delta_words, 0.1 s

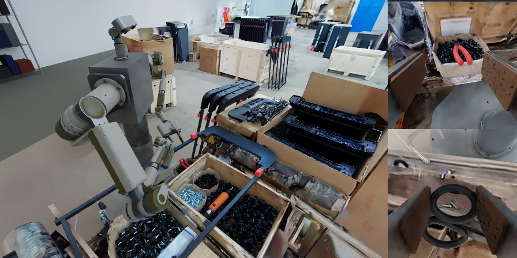R -208 874 694, -35 94 -6, 55 25 80, 42. L -107 804 1009, 52 46 -72, -80 -3 -60, 60. Camera 1002, 0 56 83, 100 0 0

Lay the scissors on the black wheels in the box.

R right 13 up 50 away 9 tipnear 3 tipleft 2 close 42 L tipaway 0 close 2
